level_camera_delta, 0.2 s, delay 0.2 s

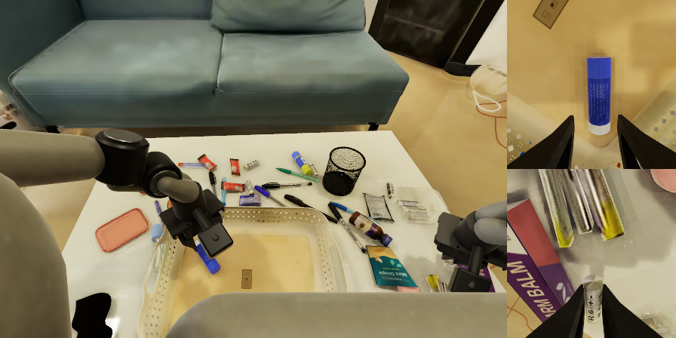R 395 477 218, 16 98 8, -84 10 53, 14. L -99 465 244, 11 98 -16, -80 -1 -60, 35. Base. Camera 521, 1 72 69, 100 -1 0

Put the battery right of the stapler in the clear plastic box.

R496457558504554502486 L555446565488535500541 B500500500
